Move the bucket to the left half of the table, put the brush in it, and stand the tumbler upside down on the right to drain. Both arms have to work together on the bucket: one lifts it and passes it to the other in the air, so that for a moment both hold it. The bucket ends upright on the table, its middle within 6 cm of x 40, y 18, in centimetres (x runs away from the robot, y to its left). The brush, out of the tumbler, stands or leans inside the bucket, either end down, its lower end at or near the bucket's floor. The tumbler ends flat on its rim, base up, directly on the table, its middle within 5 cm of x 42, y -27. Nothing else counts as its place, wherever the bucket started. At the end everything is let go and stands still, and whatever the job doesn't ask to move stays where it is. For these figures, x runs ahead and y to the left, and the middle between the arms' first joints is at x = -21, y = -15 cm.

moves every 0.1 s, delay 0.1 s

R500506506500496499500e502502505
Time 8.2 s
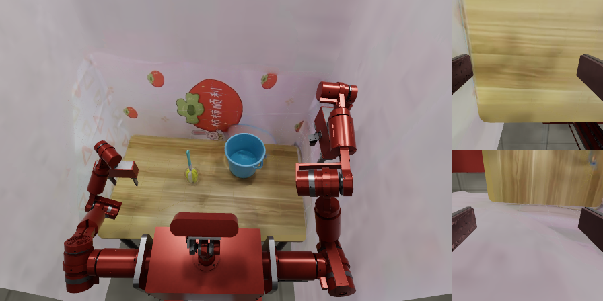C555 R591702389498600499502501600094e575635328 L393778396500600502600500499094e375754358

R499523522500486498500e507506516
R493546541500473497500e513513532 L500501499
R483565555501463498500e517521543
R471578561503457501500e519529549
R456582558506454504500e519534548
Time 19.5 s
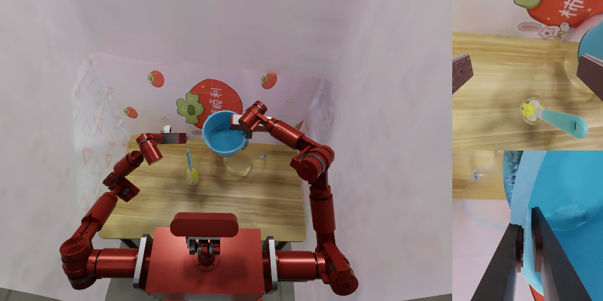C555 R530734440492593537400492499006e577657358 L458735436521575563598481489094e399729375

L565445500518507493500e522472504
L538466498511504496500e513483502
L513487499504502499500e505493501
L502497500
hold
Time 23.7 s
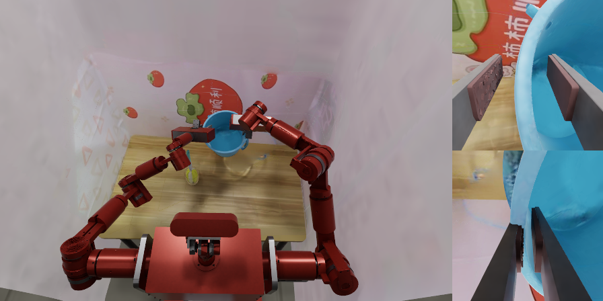C555 R530734440492593537400492499006e577657358 L487733448533557575594476477039e413732373

L500500501500500500461
L500500501500500500461
L500500500500500500478
L499500500500500500489
L499500500500500500489
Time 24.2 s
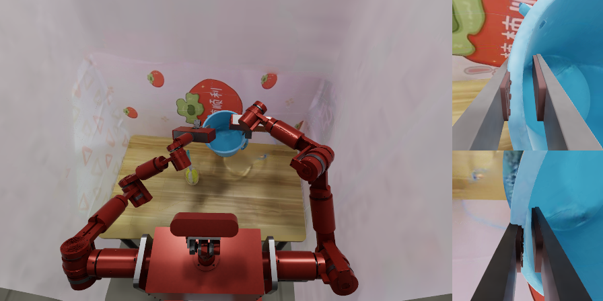C555 R530734440491593537400491499006e577657358 L488733448533556575594477476012e413733373

L500501500500500500489
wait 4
R500500500500500500533
R500499500500500500533
R500500499500499500520
L501496501500499498488
L501497500500499499488
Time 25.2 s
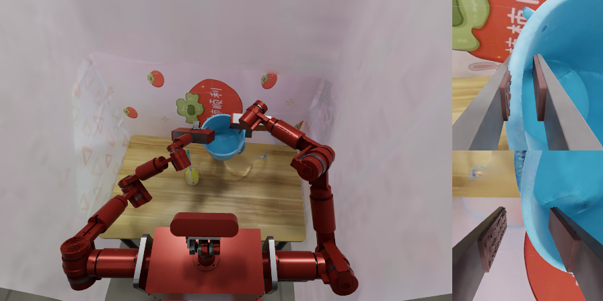C555 R530733441491592538400490500038e578657358 L486736448531559575595479477013e412733373

L501499500500500500488
hold
R501495498500500500540
R501489496500500500540
R501487496500500500540
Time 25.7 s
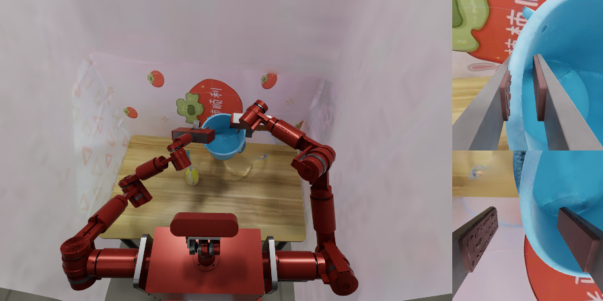C555 R530732440491592538400490499064e578656358 L486736448531558575595479477013e413733373

R501488497500500500521
R501488497500500500505e507500502
R501488496e508501502
R500486496
R501488496
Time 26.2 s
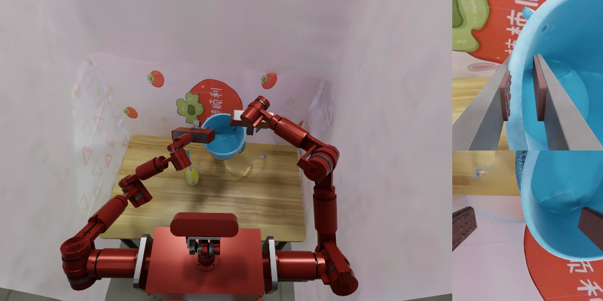C555 R531725438491592538400491499094e580655357 L486736448531558575595479477013e413733373

R501488497
R501488496
R501487496
R501488497
R501494498
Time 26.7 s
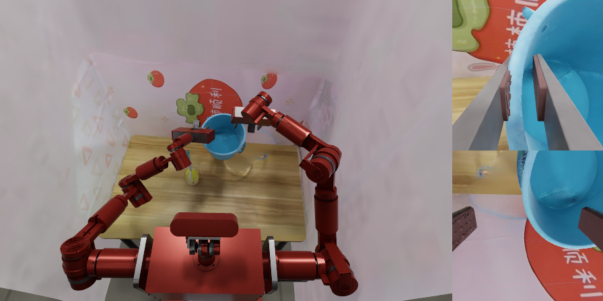C555 R531718436491592538400491500094e580652355 L486736448531559575595479477013e413733373

hold
hold
hold
L490493504500498499490e498499501
L464477512499493499490e496493503
L437462517497488498490e494486504
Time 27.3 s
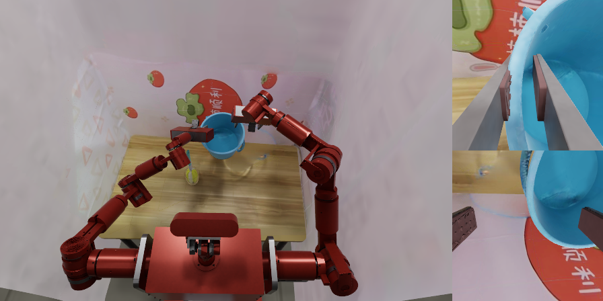C555 R531717436491592538400490499094e581652355 L482733450530559575595477480013e412732373

L421457514495486497490e493482505
L422461506494487496490e493482505
L436472498494490496490e495485503
L461484496496494497490e497491502
L486494498e498496501
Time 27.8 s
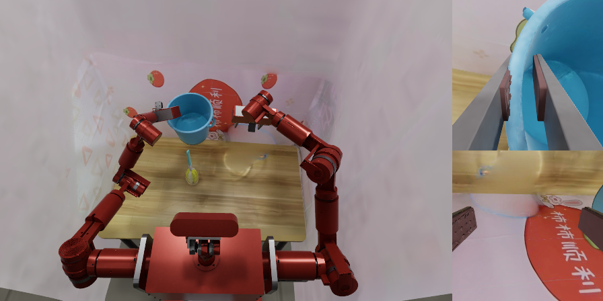C555 R531717436491592538400490499094e581652355 L446715454517565574596471503013e409724375

hold
hold
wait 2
L495507501500499499490e498507499
L479527505498496498490e494523495
L459553506495493497490e489541489
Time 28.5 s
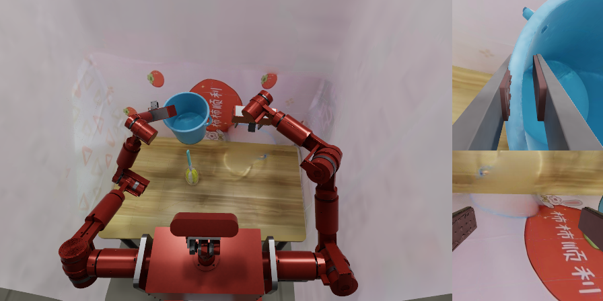C555 R531717436491592538400490499094e581652355 L442716454517565574595469506013e408727374

L441574503493490498490e485556481
L429586495493487499490e483562472
L424587485493486501490e482561466
L428580477492487503490e484551465
L441563475493489503490e487538469
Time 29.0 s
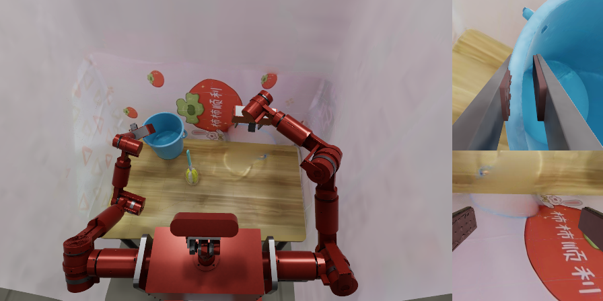C555 R531717436491592538400490499094e581652355 L407756451502573568590470530013e400754363

L463537482496493502490e492523479
L487514493e497509492
L498502499
hold
hold
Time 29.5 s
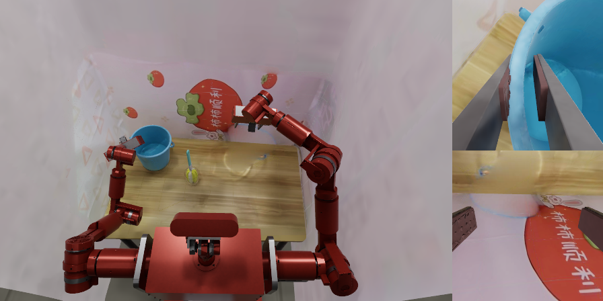C555 R531717436491592538400490499094e581652355 L394770446494576564588473540014e397764354

hold
L500503500
L500505500
L501505501501500499490
L501504501
L500504500
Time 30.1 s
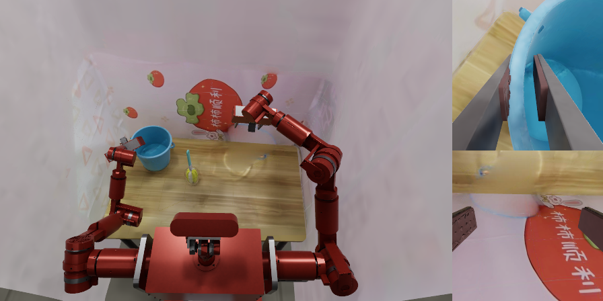C555 R531717436491592538400490499094e581652355 L394771446495576565588473539014e397765353

L500503500
L500503500501500499490
L500503500
L500503500
L500502500
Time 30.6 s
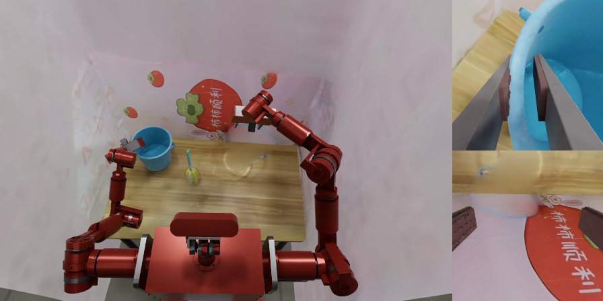C555 R531717436491592538400490499094e581652355 L394773446496575565587471539014e397766352

L500502500
L500503500
L501502500
L500502500501500499490
L500502500
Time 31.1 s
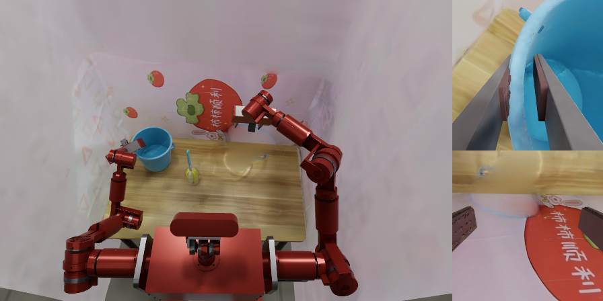C555 R531717436491592538400490499094e581652355 L394774446496575566587471539014e397767351

L500502500
L500502500
L500503500
hold
hold
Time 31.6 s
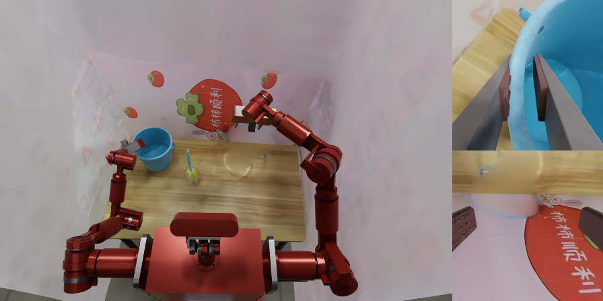C555 R531717436491592538400490499094e581652355 L394775446496575566587469539014e397768350

hold
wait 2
L500500500500501500539
L501500500500501500539
L501500500500500501527
L500501499500500500507
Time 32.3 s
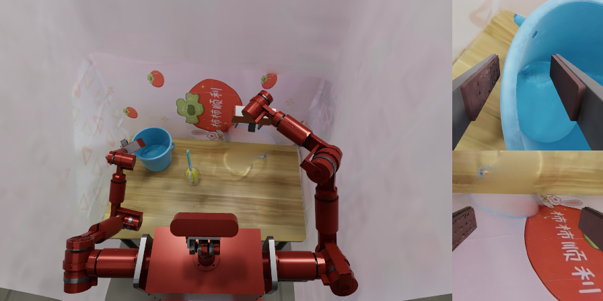C555 R531717436491592538400490499094e581652355 L394774446497574567587468539048e397768350

hold
hold
hold
L499495498
L498489496
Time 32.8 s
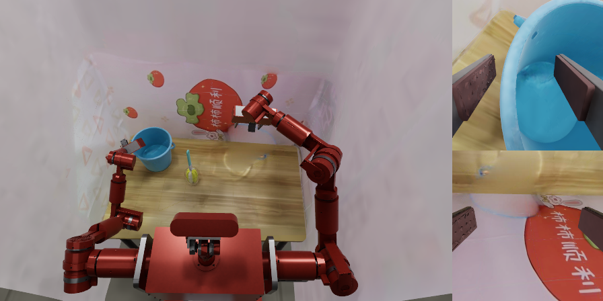C555 R531717436491592538400490499094e581652355 L394774446497574568586468539052e397768350

L498487495
L498490496
L498490495500500500509
L498488494500500500509
L498487495
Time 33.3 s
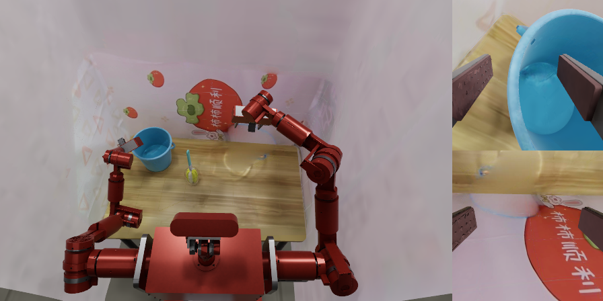C555 R531717436491592538400490499094e581652355 L393768444497574568586468539059e397766352

L498490496
L498490496500500500507
L498489495500500500507e506495505
L498488495e506494506
L499490496
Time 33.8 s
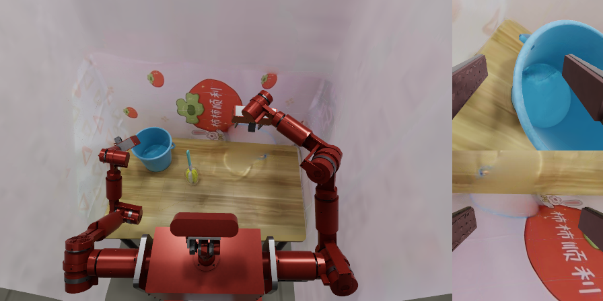C555 R531717436491592538400490499094e581652355 L392762441497574568586468539067e397763355

L499495498
hold
hold
hold
L503499501500502500500e499500500
L510497503501507501500e498499501
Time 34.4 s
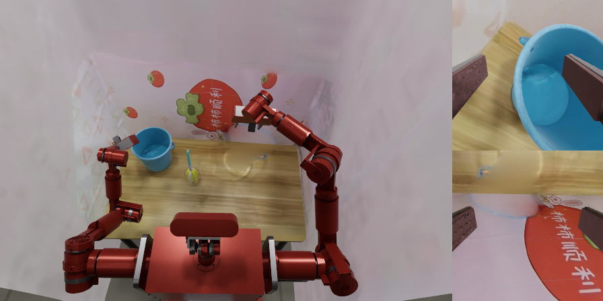C555 R531717436491592538400490499094e581652355 L392760440497574568587468538067e397762356

L519495505502513503500e496499501
L528493506503518503500e494498502
L536490505504523504500e492497502
L543488503505527505500e491496503
L548487499506530504500e490496503
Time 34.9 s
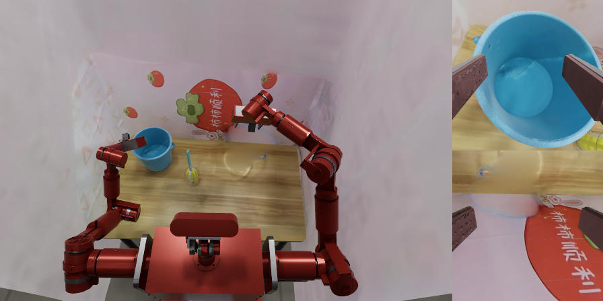C555 R531717436491592538400490499094e581652355 L406756442515571569596473507067e394761357

L551486494507531504500e489496502
L554485488509532504500e489495502
L554484482509533504500e489495502
L552485476509533503500e489494503
L547485473510531502500e489495502
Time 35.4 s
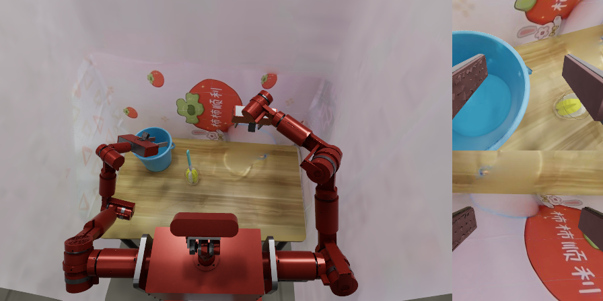C555 R531717436491592538400490499094e581652355 L435748436550563559583485446067e389758358

L542486470509528501500e489495502
L536487469508525500500e491495502
L530488471507522500500e492496502
L523491475506517500500e493496501
L516493481504512499500e495498500
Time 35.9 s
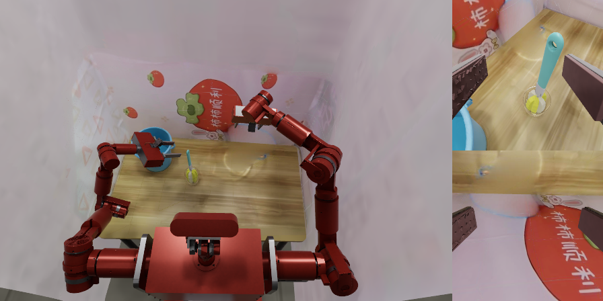C555 R531717436491592538400490499094e581652355 L455741420574556538548498412067e384755359

L509496489502507499500e497499500
L503498496e499500500
hold
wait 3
L503505502
L506510504
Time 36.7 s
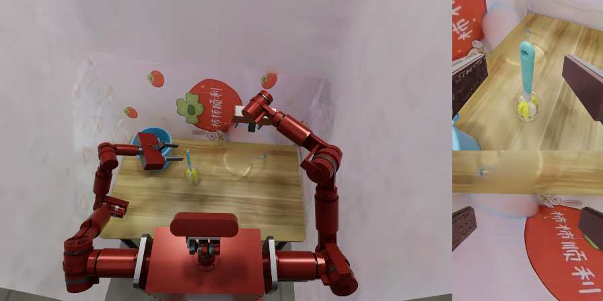C555 R531717436491592538400490499094e581652355 L459740416577554533539501408067e383755359

L508511504
L507510503
L507510503
L507510503
L508511503
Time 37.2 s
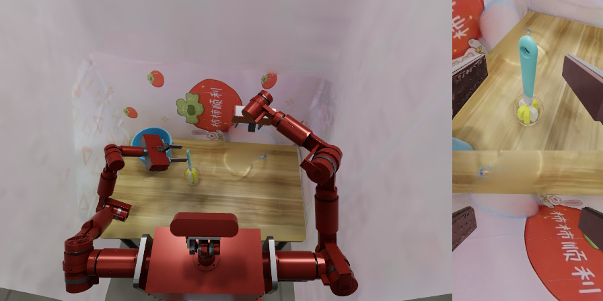C555 R531717436491592538400490499094e581652355 L463745418577554533539500408067e385758358

L507510503
L507510503500500500475
L508510504501500500475
L508511503500500500489
L507510503
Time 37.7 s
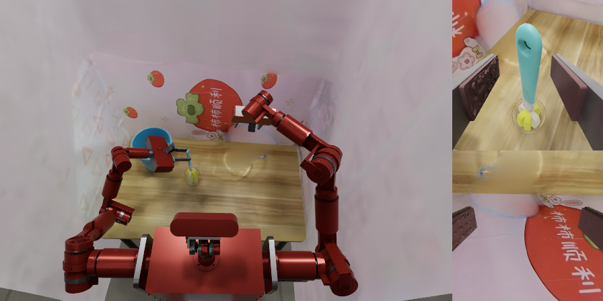C555 R531717436491592538400490499094e581652355 L467751420577554533539501408045e388761356

L504505502500500500460
L501501500500500500460
L500500500500500500473
L500500500500500500483
L500500500500500500484
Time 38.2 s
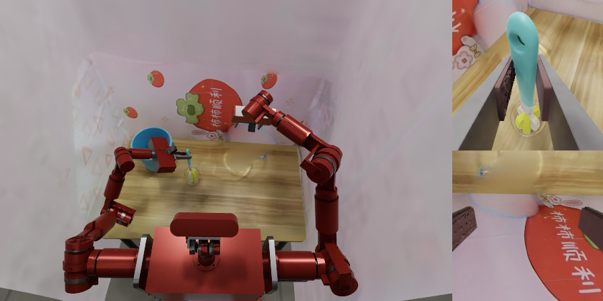C555 R531717436491592538400490499094e581652355 L468753421577554533539501408016e389761356

L500500500500500500485
L500500500500500500485
L500497500
L500494500
L500490500
L500487500
L500486500
L500489500
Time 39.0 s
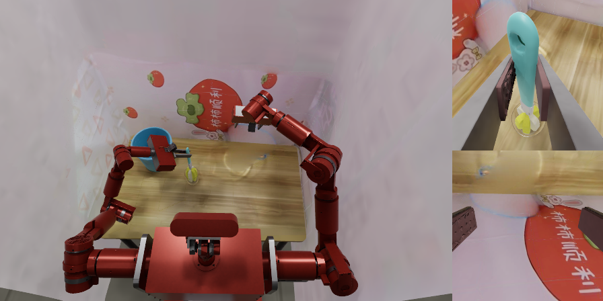C555 R531717436491592538400490499094e581652355 L468749421577554533539501408016e389759358

L500489500
L500487500
L500486500
L500489500
L500489500
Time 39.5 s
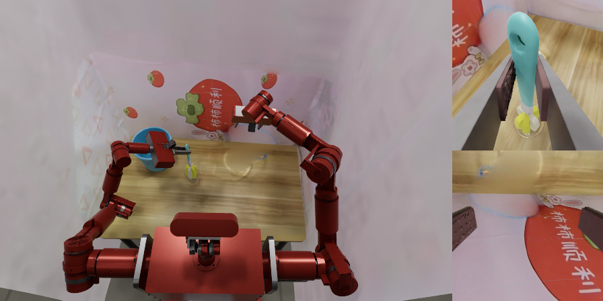C555 R531717436491592538400490499094e581652355 L468742421577554533539501408016e389755361

L500487500
L500485500
L500489500
L500489500
L500487500
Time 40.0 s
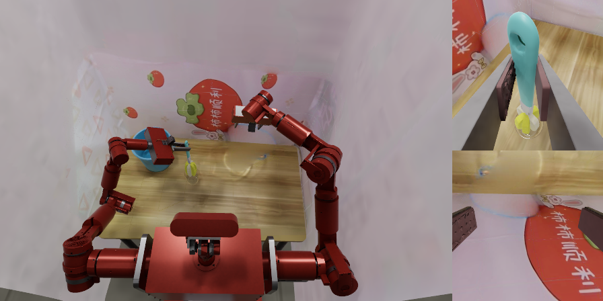C555 R531717436491592538400490499094e581652355 L468736420577554533539501408016e390750364

L500486500
L500489500
L500489500
L500487500
L500485500
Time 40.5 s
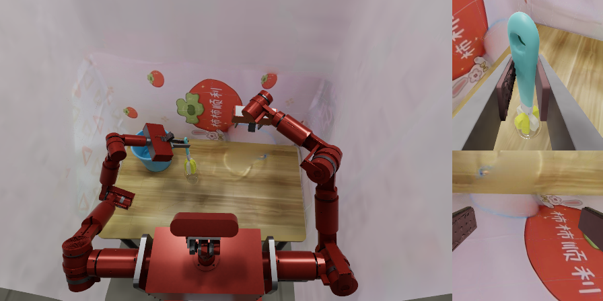C555 R531717436491592538400490499094e581652355 L468729420577554533539501408015e390745367

L500489500
L500489500
L500487500
L500486500
L500489500
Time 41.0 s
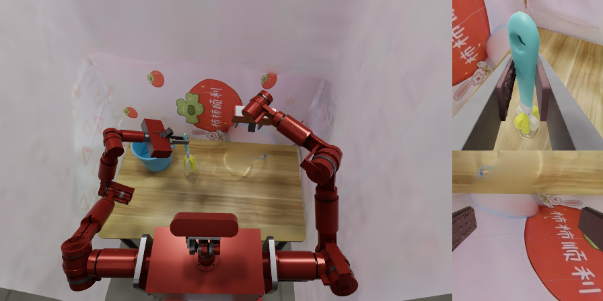C555 R531717436491592538400490499094e581652355 L468722420577554533539501408015e391740370

L500495500
hold
hold
hold
L488491511502495500490e500496501
L456468536506483498490e498487504
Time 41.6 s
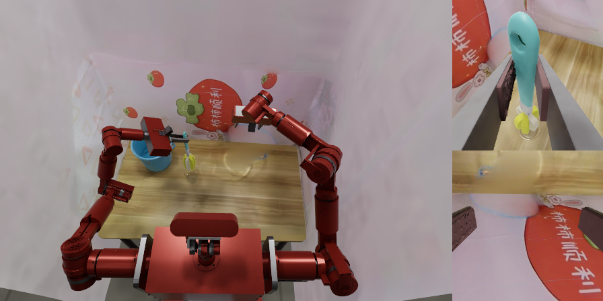C555 R531717436491592538400490499094e581652355 L466719422576554536541502409015e391736371

L421446554508472496490e497477507
L400438552507466494490e497472508
L404446536504469492490e497474506
L435466517502480493490e498482504
L474486505501492497490e500493501
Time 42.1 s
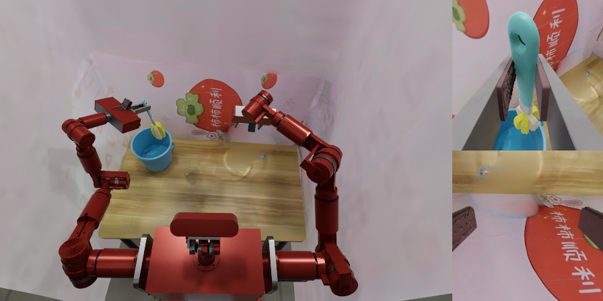C555 R531717436491592538400490499094e581652355 L425694443554542573579503439015e390727374

L496498501
hold
hold
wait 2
L496514511495495498490e499505499
L485552537485484494490e498518495
